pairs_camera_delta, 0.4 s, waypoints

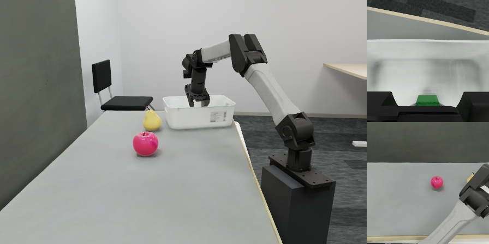R 60 -39 1320, -5 72 70, 98 -8 16, 37. Camera 393, 0 -96 -29

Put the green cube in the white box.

position x=-1 y=+5 z=+9 rotation rx=+1.0 ry=-1.4 rz=+1.4 grip=-10
